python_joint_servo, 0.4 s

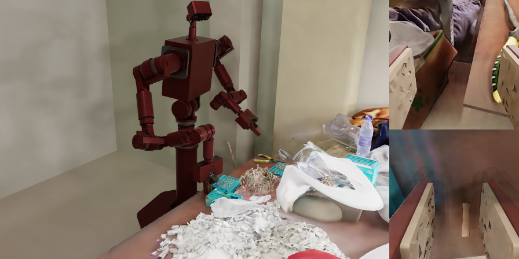R joints 119 -65 -81 -85 20 112 9, 372 -491 21, 1 0 -100, -34 -94 0, 19. L joints 47 99 2 -90 12 101 -92, 423 59 121, 76 3 -65, 4 -100 0, 37. Base. Head -34 57. Camera 1007 -1874 863, -43 84 -34, 89 45 0
right.servo_j([2.079, -1.134, -1.406, -1.492, 0.354, 1.962, 0.151])
right.gripper.move(0.019)
left.servo_j([0.821, 1.732, 0.033, -1.573, 0.207, 1.769, -1.598])
left.gripper.move(0.037)
base.move(0.000, 0.000, 0.000)
head.move(-0.594, 1.000)

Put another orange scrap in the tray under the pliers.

right.servo_j([2.075, -1.135, -1.407, -1.486, 0.353, 1.952, 0.150])
right.gripper.move(0.018)
head.move(-0.593, 1.000)
